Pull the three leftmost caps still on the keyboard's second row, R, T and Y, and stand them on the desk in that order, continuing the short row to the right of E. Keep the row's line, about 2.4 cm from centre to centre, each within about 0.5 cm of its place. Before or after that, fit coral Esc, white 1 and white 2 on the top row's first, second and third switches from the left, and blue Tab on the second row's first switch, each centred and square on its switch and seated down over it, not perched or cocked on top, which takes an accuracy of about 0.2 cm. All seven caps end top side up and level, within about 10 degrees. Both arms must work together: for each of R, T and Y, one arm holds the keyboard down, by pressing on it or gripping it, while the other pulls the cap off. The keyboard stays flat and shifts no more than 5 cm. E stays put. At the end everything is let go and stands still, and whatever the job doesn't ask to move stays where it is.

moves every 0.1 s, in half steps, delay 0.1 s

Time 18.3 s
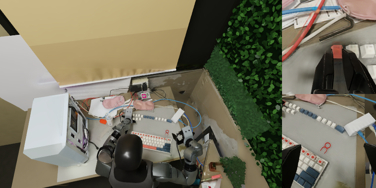C558 R561741331469560574594505535082e564735267 L482786380512566574599499484013e452746309

L500500500500500500488
L500500500500500500488
L502492506506500500490
L503482512512500497490
L503474518520500497490
L505468520524500497490
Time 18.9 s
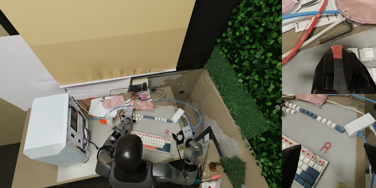C558 R561741331469560574594505535082e564735267 L483784382513562577599499484013e452746309

L500460500516500497490
L499454478506502500490
L507448440498502500490
L516444417494502498490
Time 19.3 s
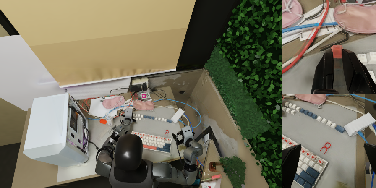C558 R561741331469560574594505535082e564735267 L483777377513558581599501484013e450749305

L531450392492504498490
L537456382490504500490
L534478376490504500490
L532494378490504500490
